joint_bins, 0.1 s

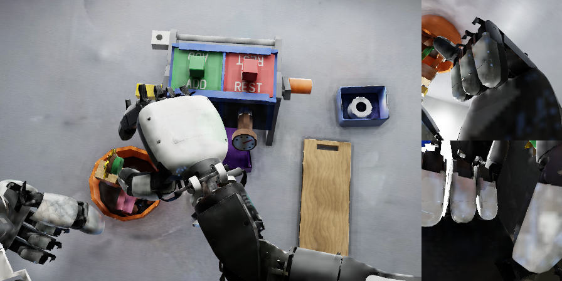R joints -22 -88 51 72 51 -109, 402 149 178, -8 92 -38, -98 -15 -16, 35, tips 44 104 69, 46 43 74, 27 74 5, 40 74 -9, 51 73 -27. L joints 29 -37 46 8 55 -53, 317 195 107, 50 -78 -38, 12 50 -86, 25, tips 35 -99 69, 35 -47 70, 12 -75 5, 24 -76 -10, 38 -78 -26. Camera 229 24 890, 27 3 -96, 11 -99 0

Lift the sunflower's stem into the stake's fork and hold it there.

127 136 119 130 133 127 109 128 128 128 128 128 128 128 128 128 128 128 128 128 128 128 105 139 109 150 140 122 84 128 128 128 128 128 128 128 128 128 128 128 128 128 128 128
